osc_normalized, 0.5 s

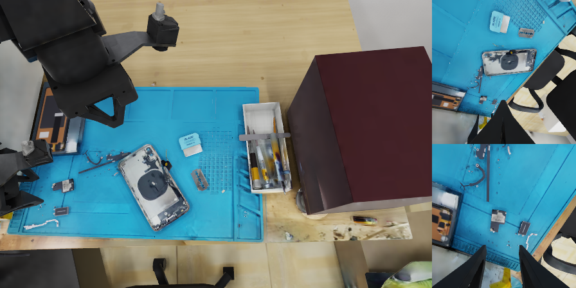R 459 42 61, 11 1 -99, 1 -100 -1, 39. L 645 41 170, -8 -20 -98, 19 -96 18, 0. Camera 721 -140 459, 10 33 -94, 92 -38 -4

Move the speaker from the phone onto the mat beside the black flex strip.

[0.001, -0.002, -0.001, 0.000, 0.000, 0.000, 0.20, 0.001, 0.002, -0.002, 0.000, 0.000, 0.000, 1.00]
